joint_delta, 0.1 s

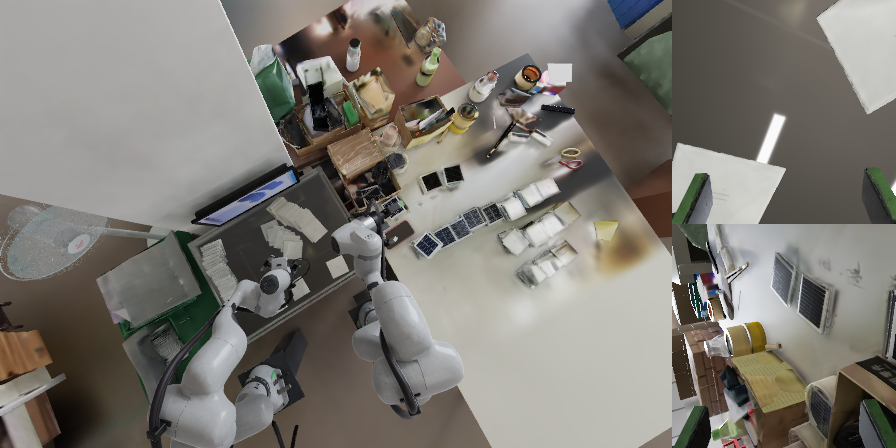R joints -7 -16 -9 -151 -84 120 -139, 394 -600 281, 6 -89 -45, -3 45 -89, 91. L joints -6 19 -35 -137 17 156 -80, 373 -64 64, 2 -10 -99, 45 -89 10, 91. Camera 319 -275 1364, 13 -7 -99, -49 -87 0

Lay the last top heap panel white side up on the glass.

L428532573574528471355500
